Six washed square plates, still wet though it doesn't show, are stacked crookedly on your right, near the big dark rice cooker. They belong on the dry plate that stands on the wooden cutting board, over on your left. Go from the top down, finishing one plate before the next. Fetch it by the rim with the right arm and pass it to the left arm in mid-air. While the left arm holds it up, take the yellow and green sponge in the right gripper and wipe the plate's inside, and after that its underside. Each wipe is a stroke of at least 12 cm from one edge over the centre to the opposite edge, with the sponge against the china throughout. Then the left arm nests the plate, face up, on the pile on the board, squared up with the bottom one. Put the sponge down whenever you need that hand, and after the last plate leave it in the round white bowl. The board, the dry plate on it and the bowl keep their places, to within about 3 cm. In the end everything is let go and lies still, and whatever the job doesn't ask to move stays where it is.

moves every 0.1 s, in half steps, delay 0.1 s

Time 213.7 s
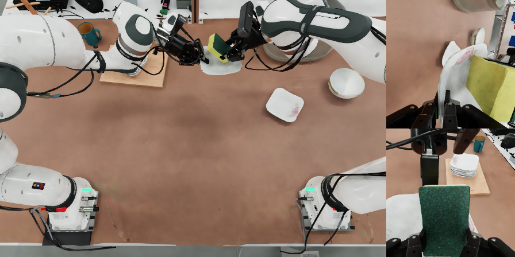C569 R524680401431571513518499598054e621592293 L511688390582556487557419514011e387604316

R492524576 L502496492490494500490
R494524568 L502494492
R496522562 L502494492
R498502556 L502494494
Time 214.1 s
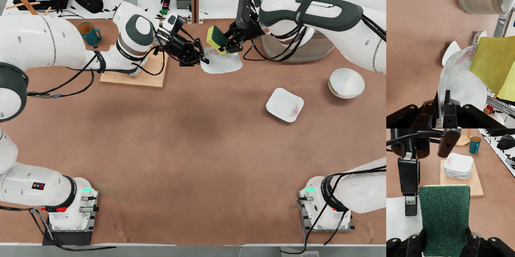C569 R524680409431571513517499598054e619594299 L511688390582556487558420519011e387604316

R500484552 L502494494
R506478536 L502494496
R510478518 L500496496
R526466494 L496498498494496498490
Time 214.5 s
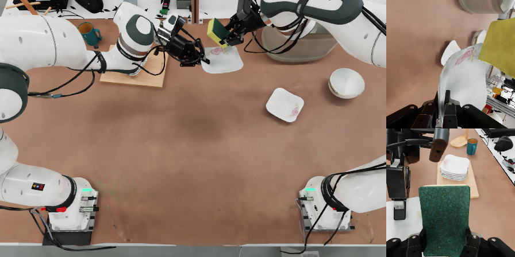C569 R525676414431571513517498599054e619595301 L512687390582555486557420520011e387604316

R542452474 L496500498486492498490
R566420452 L494502498460482494490
R586398434 L494504498438470492490
R586402414 L494508500410460490490
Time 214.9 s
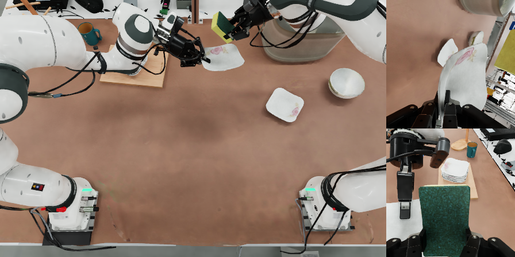C569 R531666412430570512516499599054e622593295 L513685389585550485552423537011e387604316

R578416402 L494512502392452488490
R542456388 L494516502376452485490
R513490384 L496520504370454485490
R475532378 L498520502364462485490
